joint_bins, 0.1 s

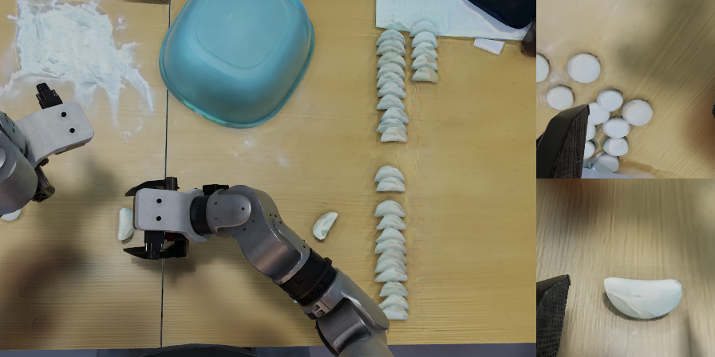R joints -34 -13 38 -6 0 38 52, 216 97 52, -1 84 -55, 100 1 -2, 67. L joints -85 71 -74 -10 -24 76 -68, 272 205 111, 0 -2 -100, -86 -51 1, 56. Camera 135 4 865, 17 -10 -98, 0 -99 10

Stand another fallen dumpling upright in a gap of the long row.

128 132 130 139 127 120 125 212 128 128 128 128 128 128 128 175
